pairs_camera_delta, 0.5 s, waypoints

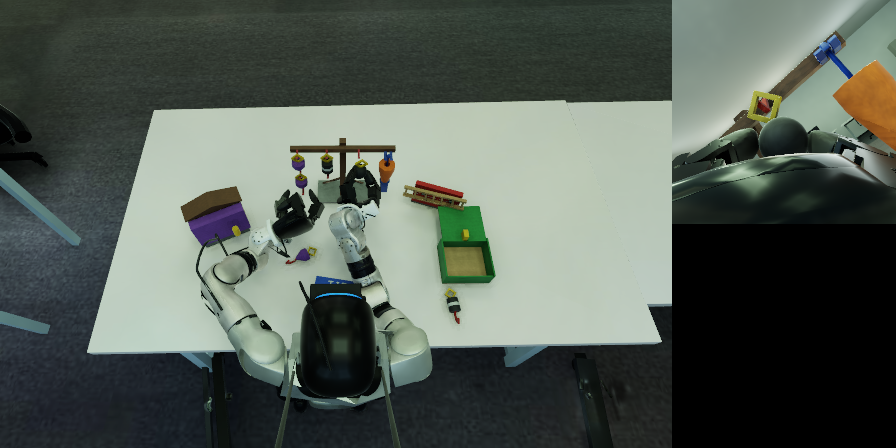R 56 -123 959, -2 -100 2, 75 -1 67, 36, tips -30 65 129, -30 108 124, -56 44 53. L -91 -78 1002, 2 -83 55, 100 -1 -5, 47, tips 27 55 123, 31 114 125, 53 41 49. Camera 995, -2 -48 -88

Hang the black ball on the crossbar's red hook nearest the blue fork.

R: position x=-7 y=-1 z=-10 rotation rx=+2.0 ry=+0.6 rz=-0.9 grip=-14 index index_x=+0 index_y=+0 index_z=+0 | L: position x=+0 y=+0 z=+0 rotation rx=+0.0 ry=+0.0 rz=-0.1 grip=+5 thumb thumb_x=+0 thumb_y=+1 thumb_z=+0 index index_x=+0 index_y=-1 index_z=+0
